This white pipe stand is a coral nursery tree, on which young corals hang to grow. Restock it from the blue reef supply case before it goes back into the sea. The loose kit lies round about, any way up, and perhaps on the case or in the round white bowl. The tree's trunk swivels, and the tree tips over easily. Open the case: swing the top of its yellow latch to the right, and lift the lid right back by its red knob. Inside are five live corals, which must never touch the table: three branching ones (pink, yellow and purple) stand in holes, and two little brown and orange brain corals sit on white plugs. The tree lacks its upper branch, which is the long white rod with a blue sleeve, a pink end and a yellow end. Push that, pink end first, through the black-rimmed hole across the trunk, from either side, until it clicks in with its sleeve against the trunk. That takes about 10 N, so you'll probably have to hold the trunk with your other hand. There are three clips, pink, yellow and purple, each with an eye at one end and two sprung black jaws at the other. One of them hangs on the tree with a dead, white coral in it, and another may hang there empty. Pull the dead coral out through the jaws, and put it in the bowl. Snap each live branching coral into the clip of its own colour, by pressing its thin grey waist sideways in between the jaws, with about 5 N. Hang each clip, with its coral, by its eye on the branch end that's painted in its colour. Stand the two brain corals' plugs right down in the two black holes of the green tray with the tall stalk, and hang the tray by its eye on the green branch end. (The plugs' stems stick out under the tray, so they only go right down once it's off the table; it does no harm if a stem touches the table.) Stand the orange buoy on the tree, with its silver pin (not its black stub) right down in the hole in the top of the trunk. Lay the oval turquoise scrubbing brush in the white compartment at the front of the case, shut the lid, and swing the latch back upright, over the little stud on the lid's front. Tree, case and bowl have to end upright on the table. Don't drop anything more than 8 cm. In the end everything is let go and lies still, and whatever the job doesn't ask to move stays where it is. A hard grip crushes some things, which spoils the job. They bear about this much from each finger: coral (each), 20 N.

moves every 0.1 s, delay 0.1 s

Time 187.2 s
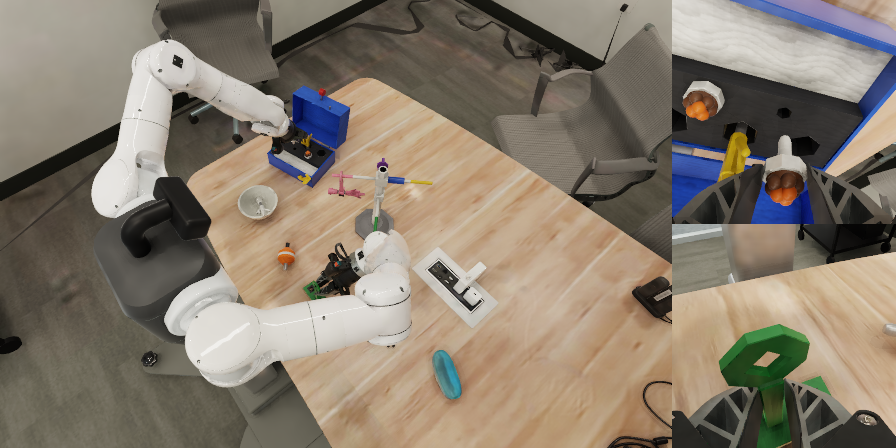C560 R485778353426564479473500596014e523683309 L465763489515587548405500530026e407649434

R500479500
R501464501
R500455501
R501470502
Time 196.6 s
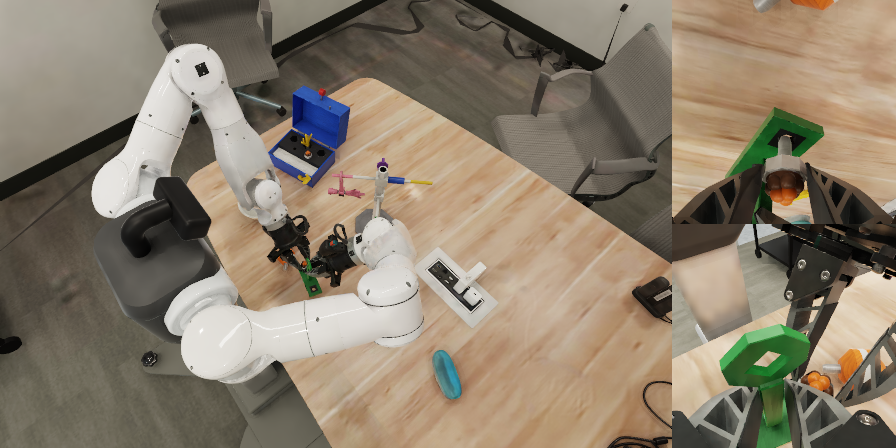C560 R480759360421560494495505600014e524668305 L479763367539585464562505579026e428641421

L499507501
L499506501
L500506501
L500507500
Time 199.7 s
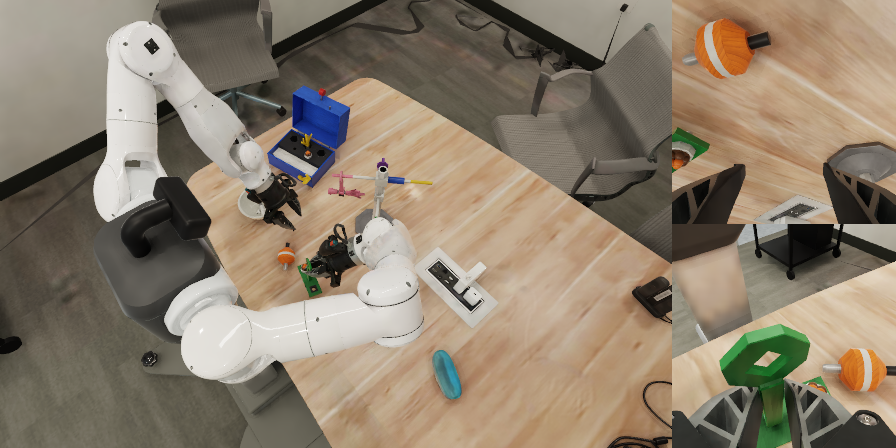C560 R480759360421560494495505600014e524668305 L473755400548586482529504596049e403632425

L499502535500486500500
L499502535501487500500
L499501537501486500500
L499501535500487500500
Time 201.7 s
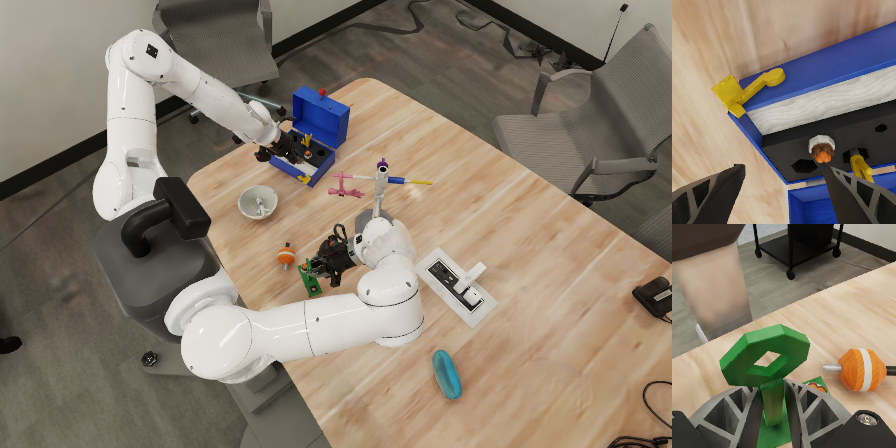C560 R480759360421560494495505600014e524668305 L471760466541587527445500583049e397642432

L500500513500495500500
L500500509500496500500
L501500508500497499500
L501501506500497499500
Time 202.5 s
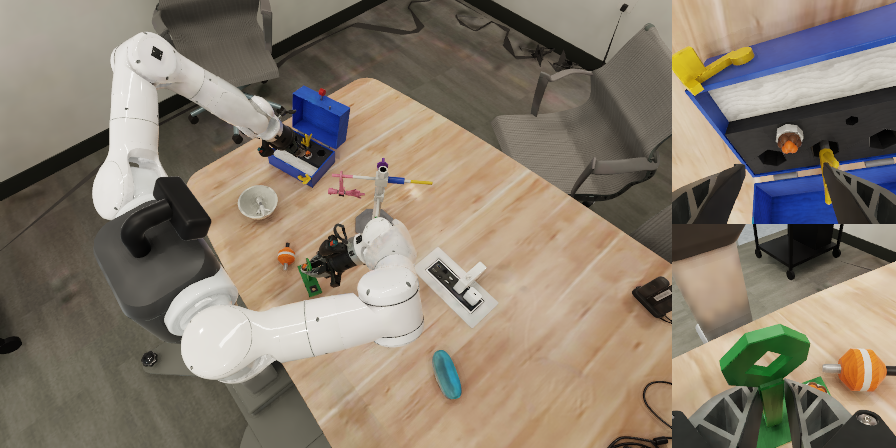C560 R480759360421560494495505600014e524668305 L471760474538587531436500577049e398644433

L501499502
hold
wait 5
L506511504500500500494
L510523509501500499494
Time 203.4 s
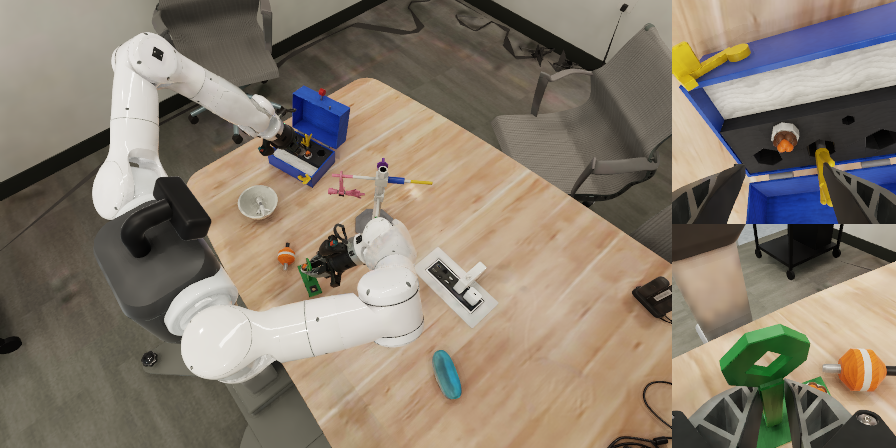C560 R480759360421560494495505600014e524668305 L471761475538587531436500577048e399645433

L510526510501500500493
L508523509
L509518509
L508517508
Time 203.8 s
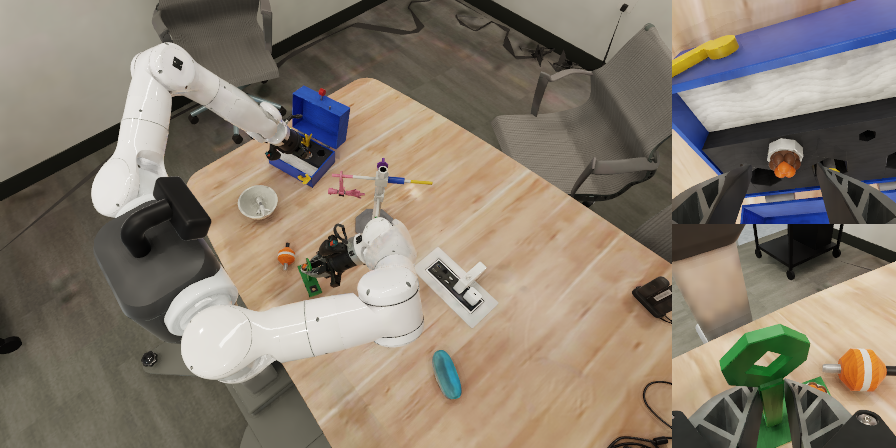C560 R480759360421560494495505600014e524668305 L475771479538587532436500576041e406653436

L507513506
L505510504
L503505502500501500494
L501501501500501500494
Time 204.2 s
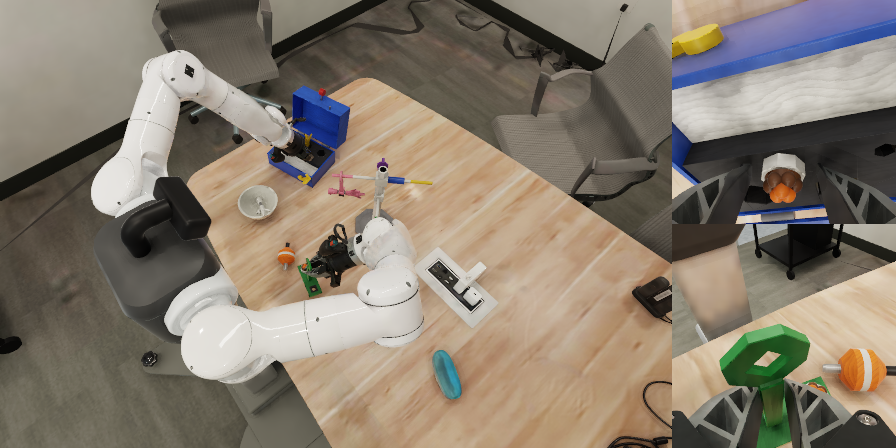C560 R480759360421560494495505600014e524668305 L477775480538587532436500577039e409656436

L500500501501500500489
L500500501501500500491
L500500500500500500495
hold
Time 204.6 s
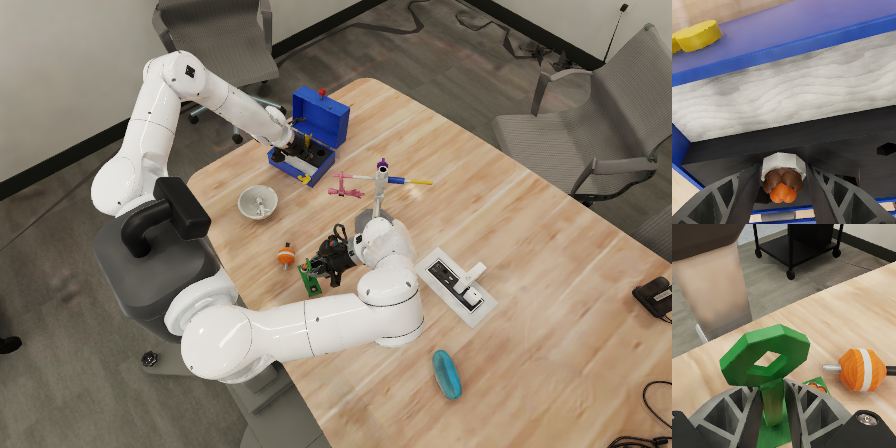C560 R480759360421560494495505600014e524668305 L478775480538587532436500577027e410657436

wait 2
L500500500500500500494
L500500500500500500494
L500500500500500500493
L500500500500500500494
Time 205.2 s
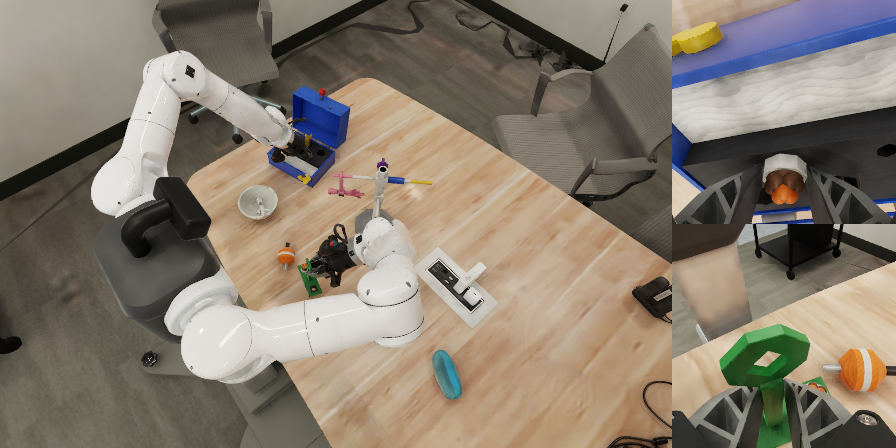C560 R480759360421560494495505600014e524668305 L478775480538587532436500577025e410657436

L500500500500500500494
L500494500500500500504
L500487500
L499473501
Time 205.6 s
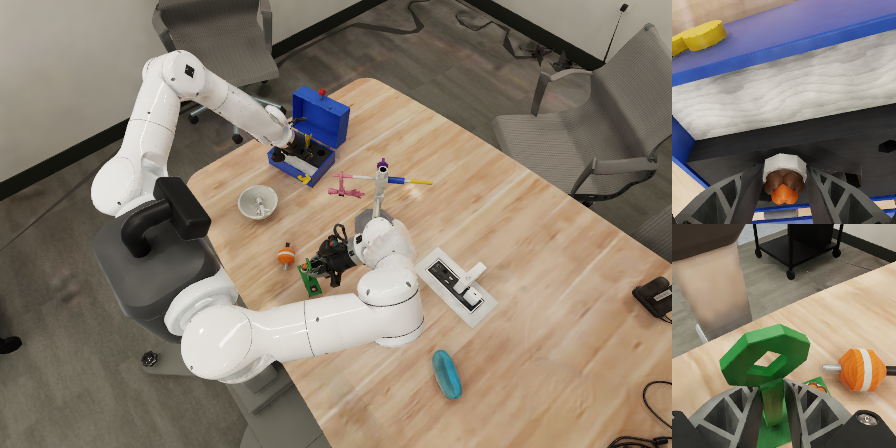C560 R480759360421560494495505600014e524668305 L478774480538587532436500577025e409655436

L499462501
L500474501
L499492501
L496502500
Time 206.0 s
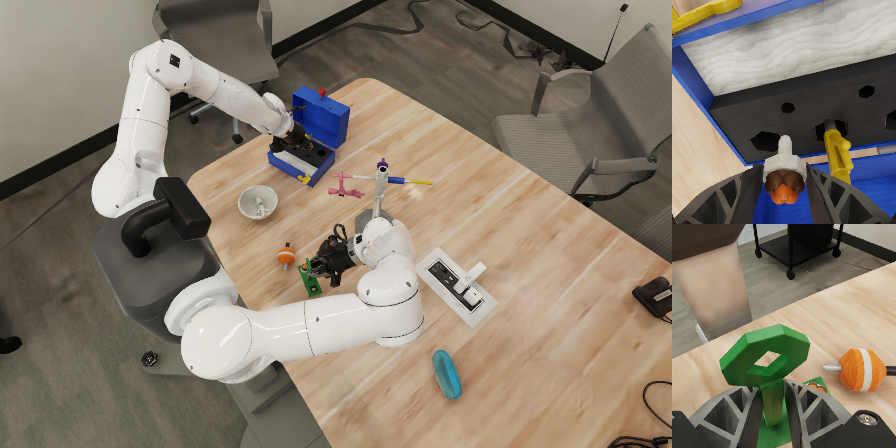C560 R480759360421560494495505600014e524668305 L478763480539587532436500577025e405649435

L497501501
L498501500
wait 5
R498500502500501501500e500501499
R494499507501505502500e501502498
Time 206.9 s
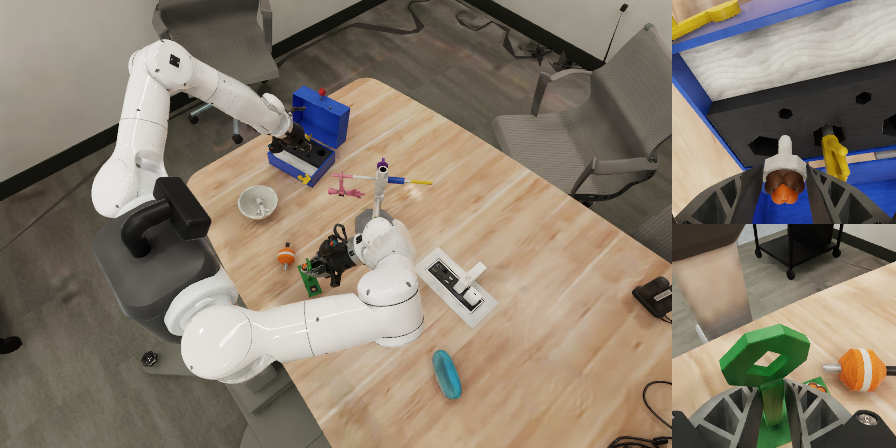C560 R480759360420560494496504600014e524669305 L478763480538587532436500577025e405649435

R489498514502509503500e501503495
R484497519503512505500e502505493
R481495526503516507500e502508491
R482494530503519507500e503509489
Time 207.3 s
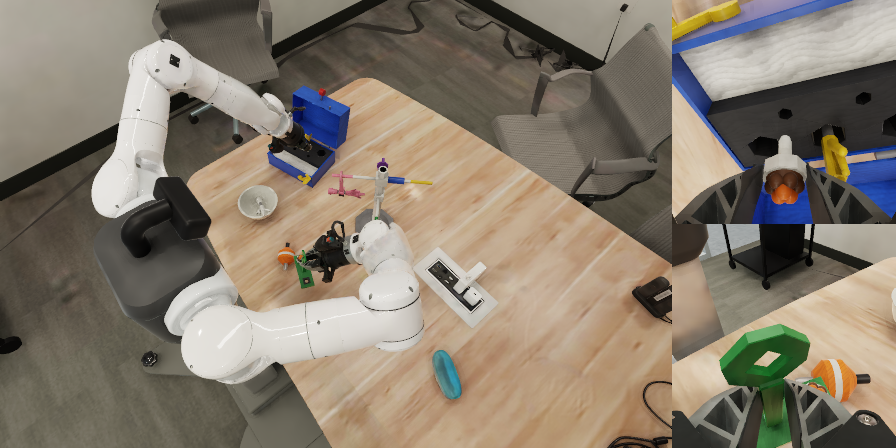C560 R476758368418556508510501599014e525670303 L478764480538587532436500577025e405649435

R484493533503522507500e503509488
R487492535502524507500e502510486
R492493535502526507500e502511485
R498493535501527506500e502511484
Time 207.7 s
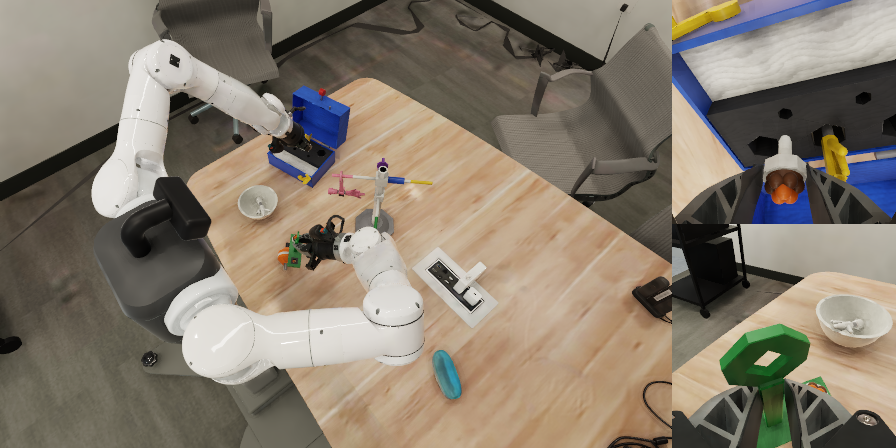C560 R471754385422546543548499588014e525674297 L478763480538587532436500577025e405649435

R504496531499527506500e501511484
R509497527499527505500e501511483
R514501520498527503500e500511482
R518502514496527502500e500510481
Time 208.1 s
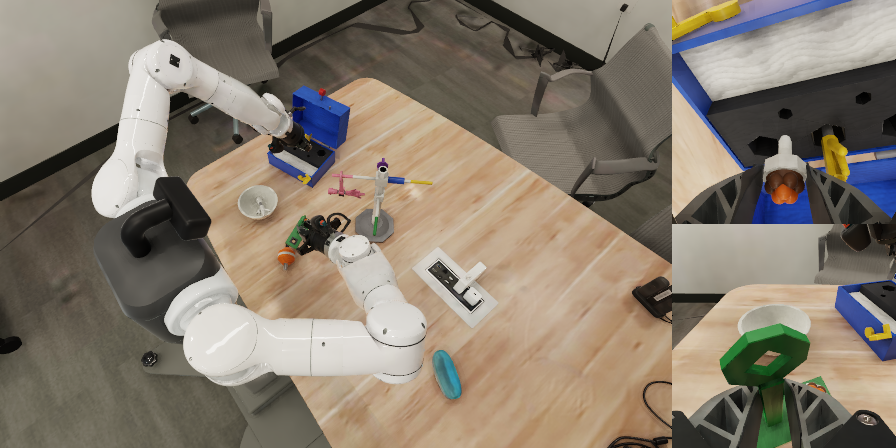C560 R475754396440543567576503565014e526678291 L478763480538587532436500577025e405649435

R520505508495526501500e499509482
R521506502495523499500e499509483
R521508496494521499500e498508484
R521507493494519498500e498507485
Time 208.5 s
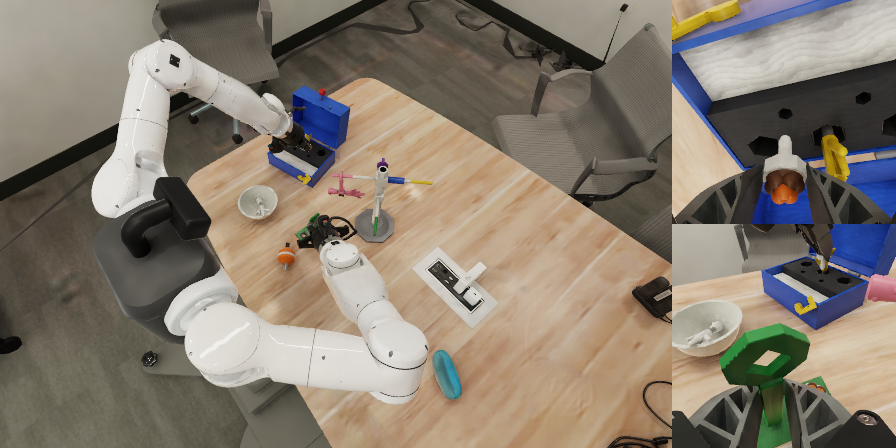C560 R485756399469549581594506532014e525682284 L478763480538587532436500577025e405649435

R519508489493517497500e498506486
R517506488494515497500e498505487
R514505487495512498500e498505489
R511504488496509498500e498503491
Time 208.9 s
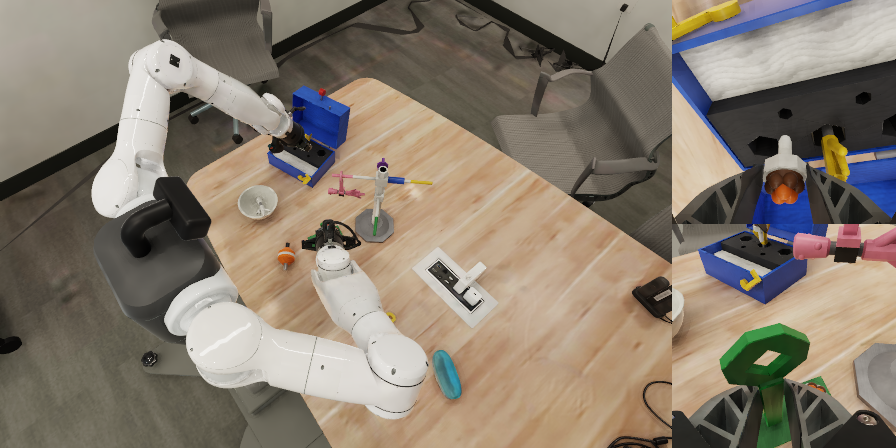C560 R494760395491558581600504508014e524684279 L478763480538587532436500577025e405649435

R508503491497506498500e499502493
R504502494498504499500e499502496
R501501497e499501498
hold
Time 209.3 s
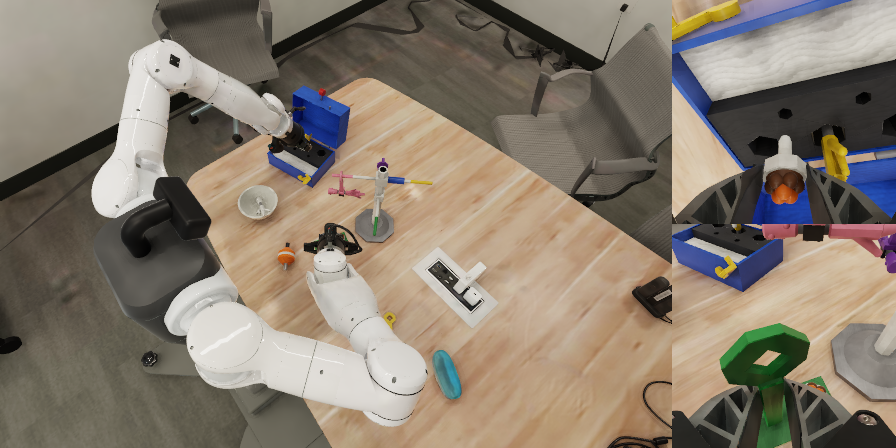C560 R497761392499561579600502499014e524685276 L478763480538587532436500577025e405649435

hold
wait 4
L502495486499505500500
L503490472498510501500
L505488464497513501500
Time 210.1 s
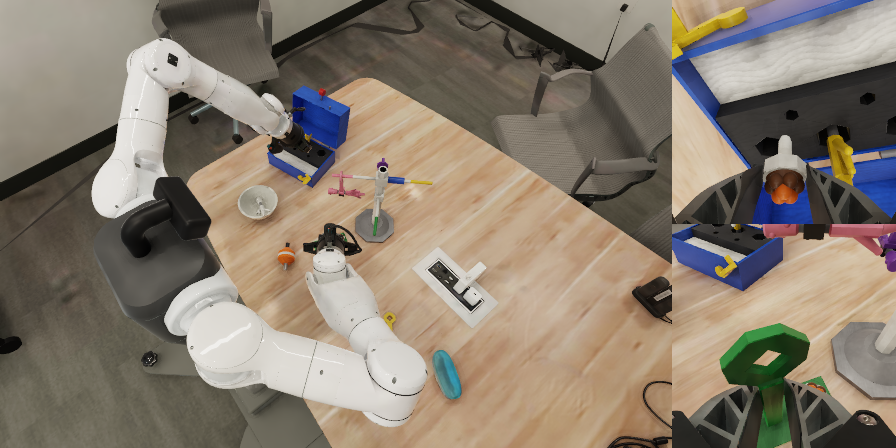C560 R496761392500561579600502499014e524685276 L478761475540587528441500581025e404647434

L503493476498508501500
L504496476499508501500
L506496469500511501500
L509495462499513500500
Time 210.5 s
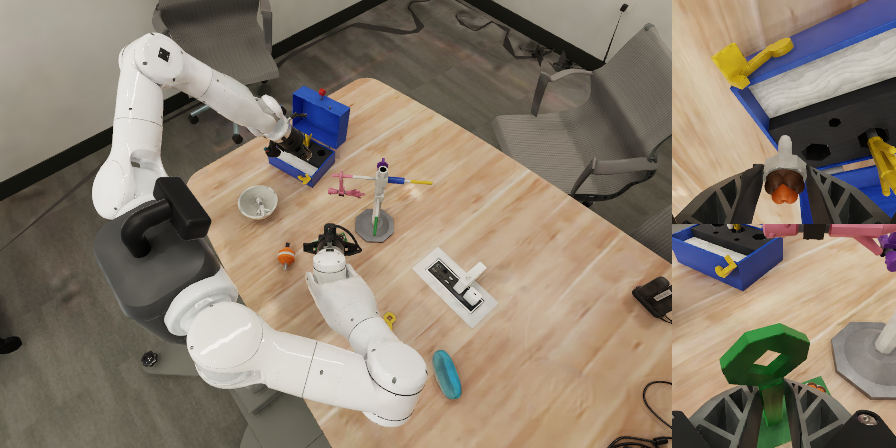C560 R496761392500561579600502499014e524685276 L479759466541588522451501587025e402644432

L506497475499509500500
L505499476500508501500
L505499469500511501500
L507498461500513500500
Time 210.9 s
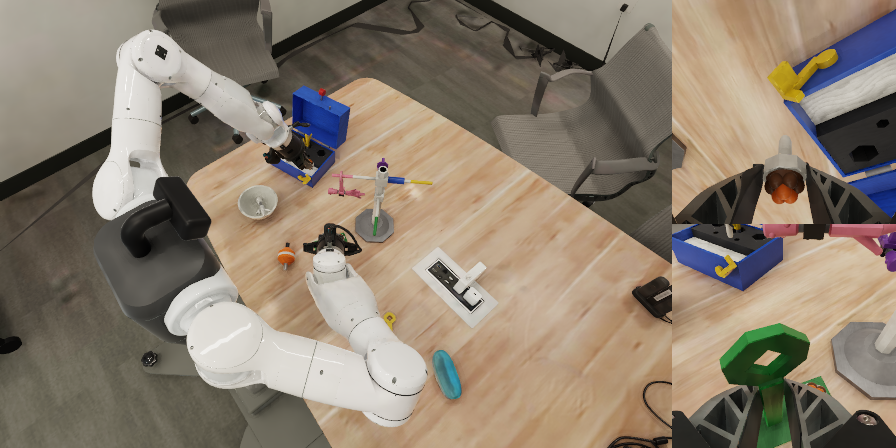C560 R496761392500561579600502499014e524685276 L481758452543589515466501594025e403641431

L506498474500509500500
L504499473500509500500
L504499468501512500500
L504499460500513500500
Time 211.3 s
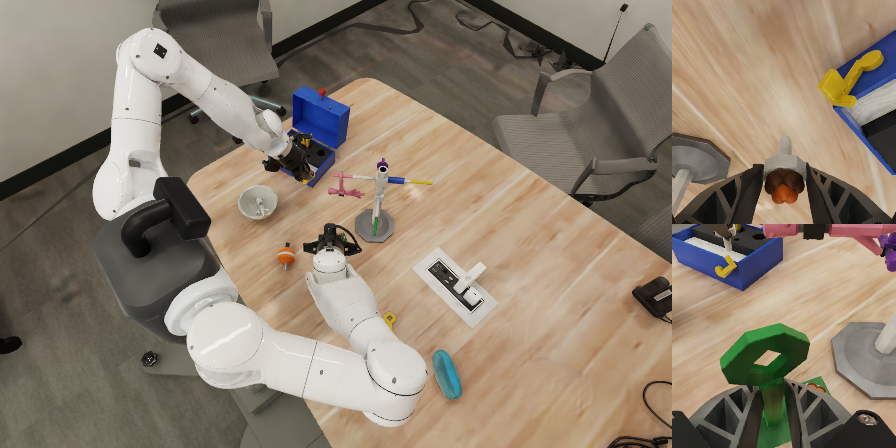C560 R496761392500561579600502499014e524685276 L482758442545589510477501597025e404639430

L504499473500509500500
L503500474500509500500
L503500467501512499500
L502500460501513499500
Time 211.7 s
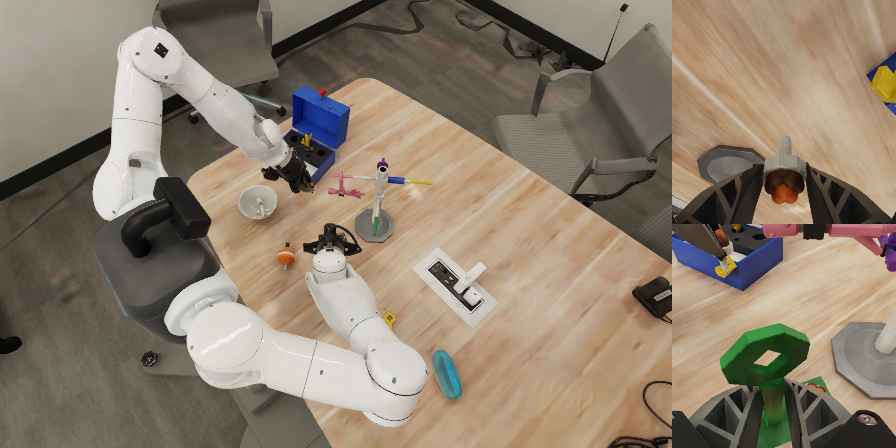C560 R496761392500561579600502499014e524685276 L483758428547588503494500600025e406637428

L501500474500509500500
L502501474500509500500
L503501468501511500500
L502502460501514500500
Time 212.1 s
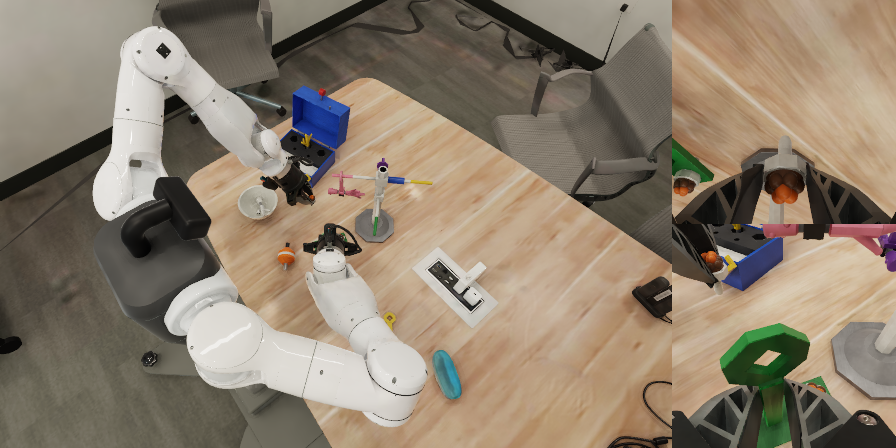C560 R496761392500561579600502499014e524685276 L483758418547588498505499600025e408636427

L501501473500509500500e506502500
L502502473500509500500e507503500
L504502467500511499500
L504503463500513500500
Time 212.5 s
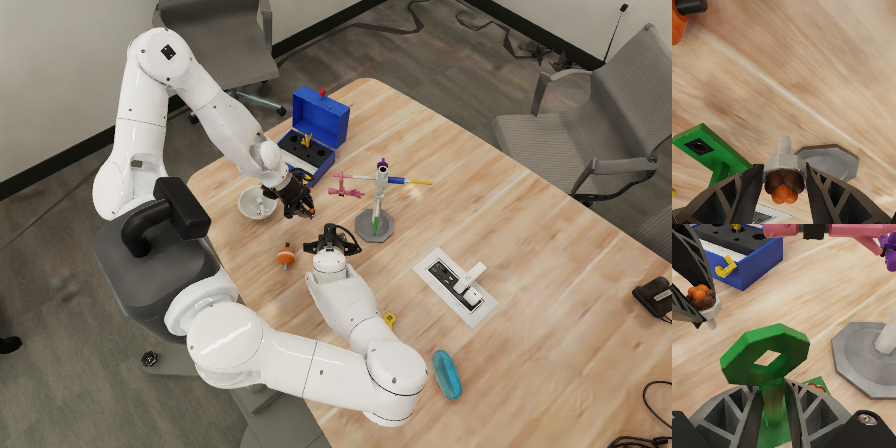C560 R496761392500561579600502499014e524685276 L484759404547588491522499598025e412636426

L502502474500509500500
L503502478500507500500
L503502479500507500500
L504502480500507500500
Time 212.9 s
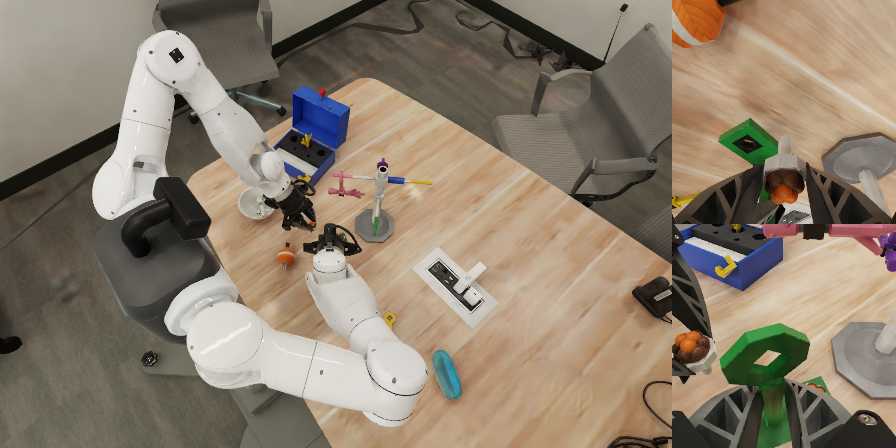C560 R496761392500561579600502499014e524685276 L485759395546588486533498595025e416637425

L503502484500506500500
L503501486500505500500
L502501489500504500500
L502501491500503500500
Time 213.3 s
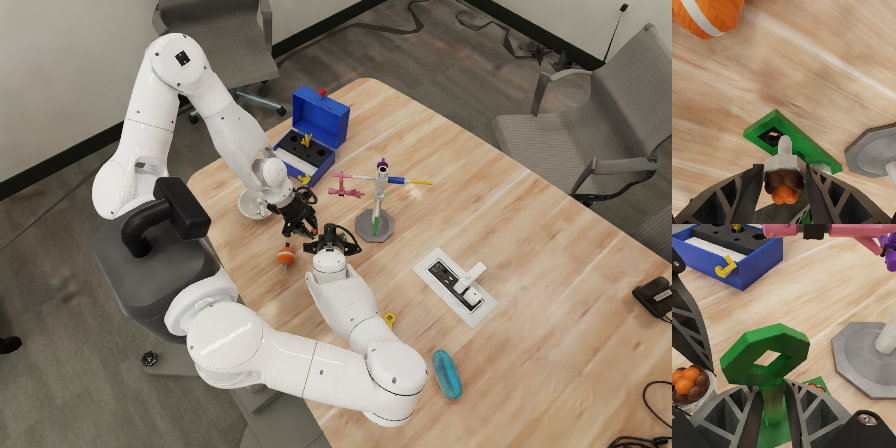C560 R496761392500561579600502499014e524685276 L486760390545588483538498592025e419637424

L501501491500503500500
L502501492500503500500
L501501492500503500500
L502501492500503500500
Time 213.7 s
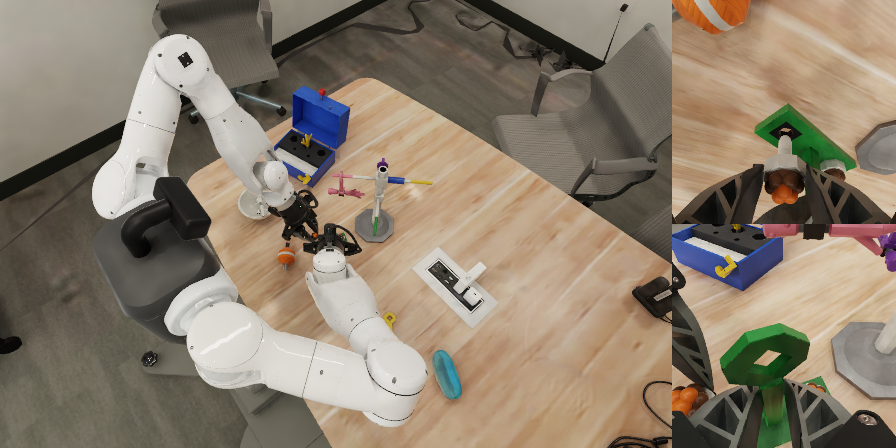C560 R496761392500561579600502499014e524685276 L486760388544588482541498591025e421637423

L501500494
L501500497
hold
hold
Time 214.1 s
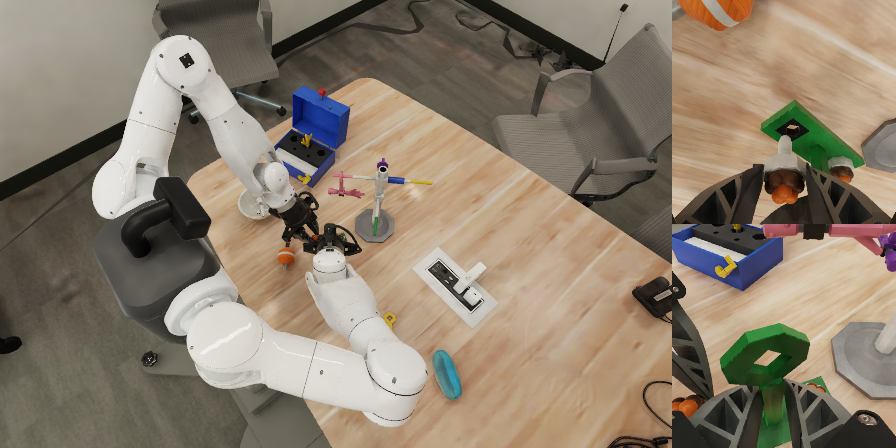C560 R496761392500561579600502499014e524685276 L487760386544588481542498591025e422637423

hold
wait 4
L502504500
L505508501
L506509502500500499500
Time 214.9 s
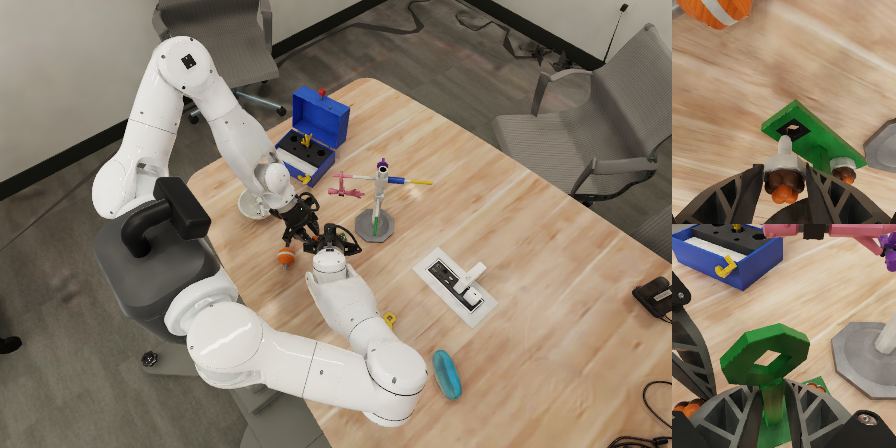C560 R496761392500561579600502499014e524685276 L487761386544588481543498590025e423638423

L506509503
L503508502
L501508502
L500508501
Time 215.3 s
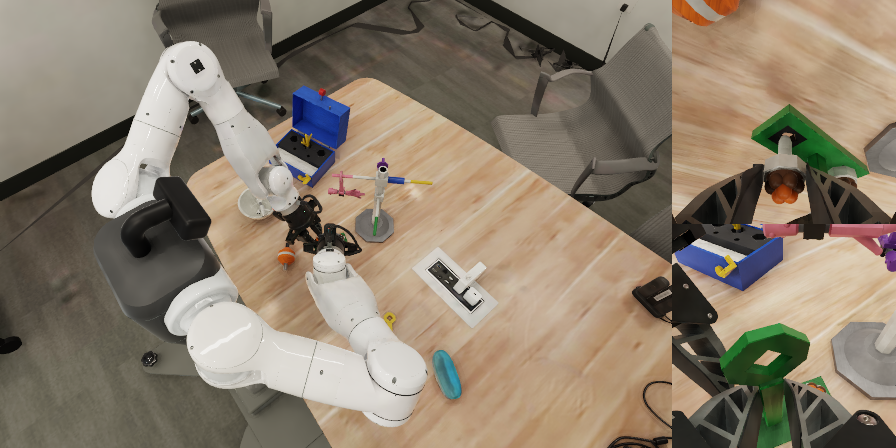C560 R496761392500561579600502499014e524685276 L489764387544587481543498590025e425641424

L500508501
L499507501
L499506501
L499507501
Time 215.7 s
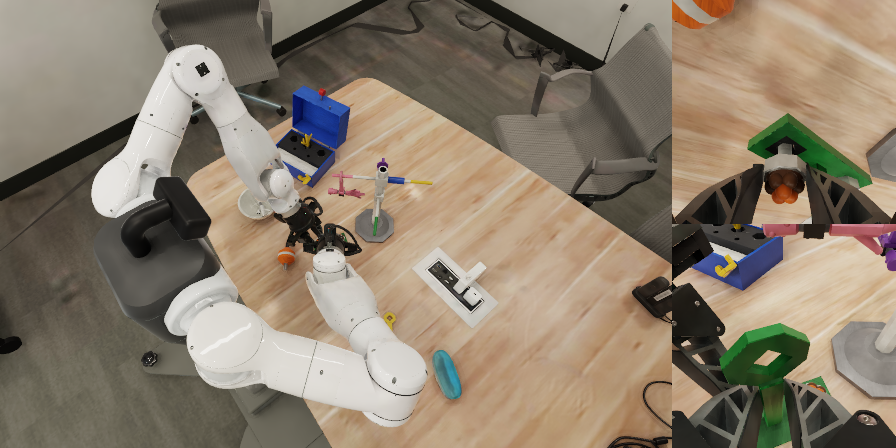C560 R496761392500561579600502499014e524685276 L489767387545587481543498590025e427643424

L499507501
L499506501
L499504501
L499502501
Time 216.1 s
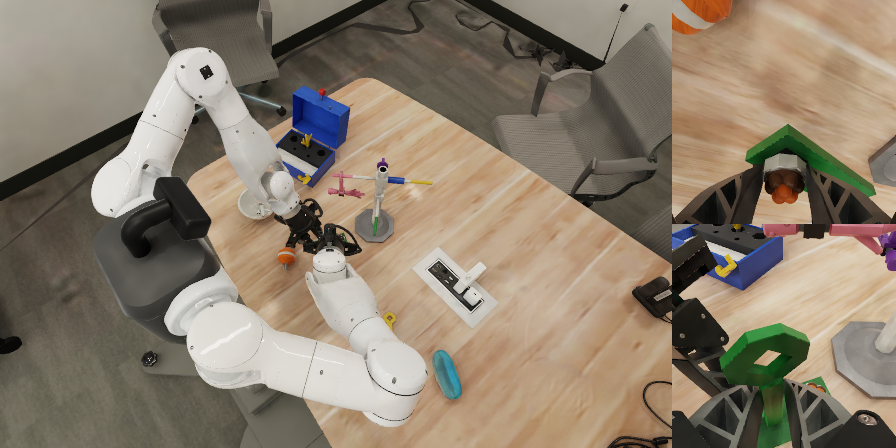C560 R496761392500561579600502499014e524685276 L489769387545587481543498590025e428645424

hold
hold
hold
L499500501500499500514
L500500501500500500508
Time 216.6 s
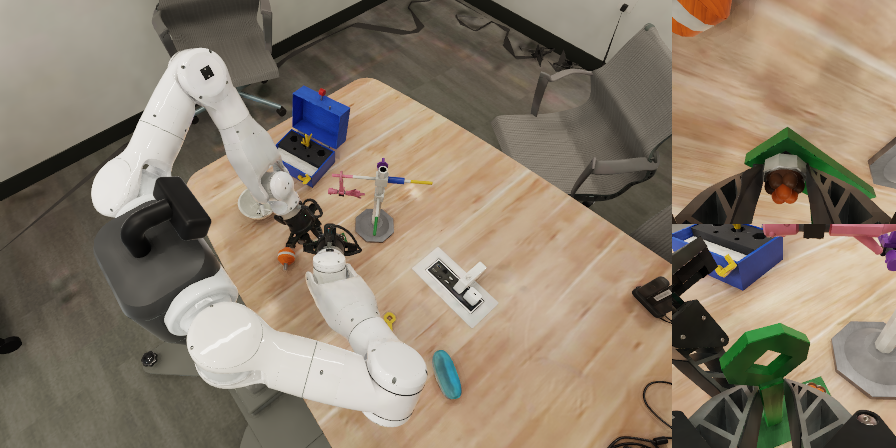C560 R496761392500561579600502499014e524685276 L489769387545587481543498590028e428645424

hold
hold
hold
hold
